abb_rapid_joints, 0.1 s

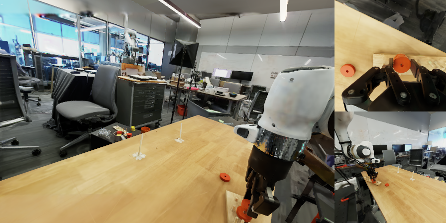R joints 30 19 3 -149 -5 167 12, 359 238 51, -1 0 -100, -42 91 0, 37. Camera 363 607 359, 63 -71 -30, -71 -69 13
MoveAbsJ [29.9,18.8,2.7,-148.7,-4.5,167.2,12.1], vmax, fine, tool0;
g_MoveTo 36.8;

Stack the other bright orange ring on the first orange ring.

MoveAbsJ [30.2,19.8,2.4,-147.9,-4.8,167.4,12.4], vmax, fine, tool0;
g_MoveTo 0.0;
